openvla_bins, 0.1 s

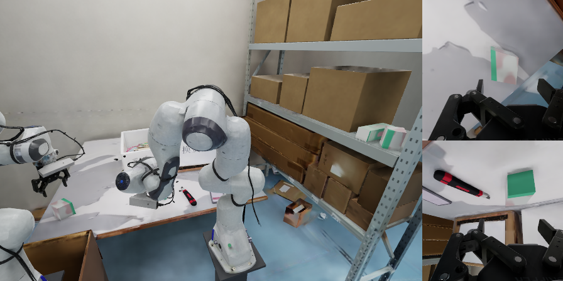R -268 241 1090, 19 26 95, -97 -8 22, 88. L -774 254 1024, 0 91 41, -48 36 -80, 88. Camera 808, 0 -91 -41

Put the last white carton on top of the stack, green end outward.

125 130 127 128 127 127 255 128 128 128 128 128 128 255
